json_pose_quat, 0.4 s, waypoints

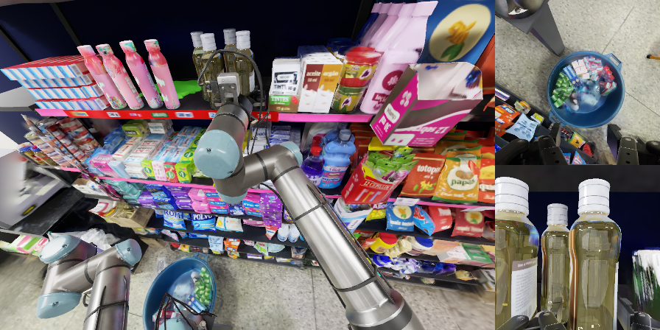R 578 84 1590, 100 0 0, 0 -100 0, 64. L 151 582 1013, 0 0 -100, -53 85 0, 56. Camera 80 -16 1773, 69 16 -70, 15 -99 -8
{"right": {"position": [0.578, 0.084, 1.590], "rotation": [0.001, 0.707, -0.002, 0.707], "gripper": 0.064}, "left": {"position": [0.151, 0.582, 1.013], "rotation": [0.001, -0.276, 0.961, 0.000], "gripper": 0.056}}

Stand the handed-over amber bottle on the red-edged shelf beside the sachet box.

{"right": {"position": [0.554, 0.085, 1.591], "rotation": [0.003, 0.707, -0.002, 0.707], "gripper": 0.068}, "left": {"position": [0.151, 0.582, 1.014], "rotation": [0.000, -0.276, 0.961, 0.000]}}
